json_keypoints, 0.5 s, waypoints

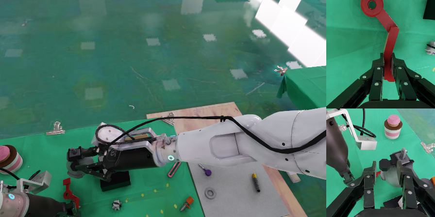R 502 76 240, 28 82 -50, 95 -32 1, 35. L 421 138 41, 10 -32 -94, 19 -92 33, 12. Camera 220 -48 763, 63 -19 -75, -20 -98 7
{"right": {"points": [467.9, -22.8, 299.3, 475.8, 84.6, 239.5, 527.8, 67.0, 240.0]}, "left": {"points": [409.5, 175.5, 154.1, 424.2, 122.9, 46.1, 418.2, 152.3, 35.6]}}

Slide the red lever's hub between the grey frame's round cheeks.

{"right": {"points": [467.6, -22.6, 299.3, 475.6, 84.8, 239.5, 527.5, 67.2, 240.0]}, "left": {"points": [411.9, 176.6, 172.9, 425.9, 129.7, 62.9, 422.2, 148.3, 56.3]}}
